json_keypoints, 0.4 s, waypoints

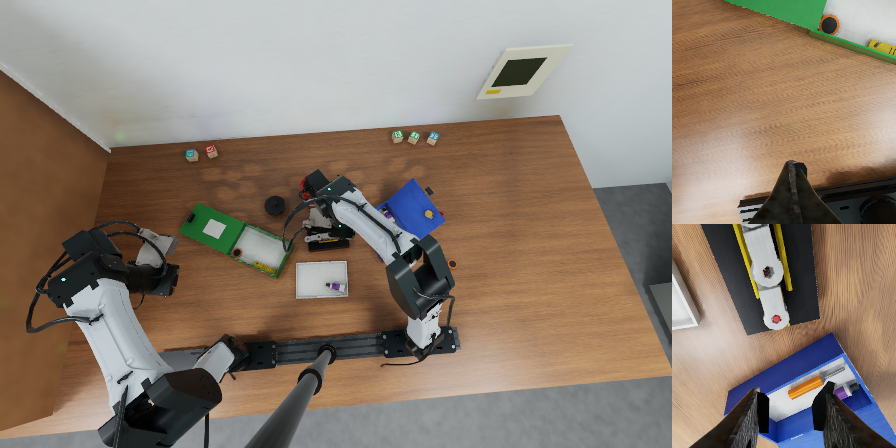R 329 -74 116, 8 -17 -98, 98 -17 11, 37. L 200 362 214, 20 -4 -98, -20 -98 0, 0. Camera 55 -27 896, 34 -2 -94, -8 -100 -1
{"right": {"points": [319.5, -53.1, 233.7, 301.6, -69.2, 112.7, 357.2, -79.0, 119.2]}, "left": {"points": [176.2, 366.7, 331.3, 198.4, 352.0, 213.9, 202.4, 371.6, 213.9]}}

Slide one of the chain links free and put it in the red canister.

{"right": {"points": [329.7, -10.1, 223.1, 302.4, -42.4, 107.1, 359.9, -40.2, 107.3]}}
